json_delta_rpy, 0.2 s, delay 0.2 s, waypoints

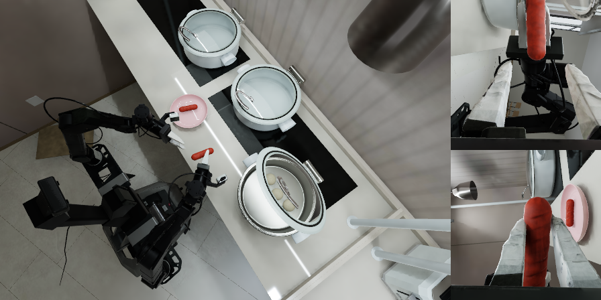R 469 -89 169, 77 64 -7, -10 1 -99, 27. L 406 1 183, 35 -93 -11, 12 -7 99, 54. Camera 371 -336 1009, 19 24 -95, 79 -61 0

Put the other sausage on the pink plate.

{"right": {"position": {"x": -2.4, "y": 15.5, "z": -1.7}, "rotation": {"roll": 2.2, "pitch": -0.4, "yaw": 0.5}, "grip": 0.15}, "left": {"position": {"x": -1.6, "y": -8.1, "z": -3.6}, "rotation": {"roll": -0.8, "pitch": 0.7, "yaw": -0.6}}}
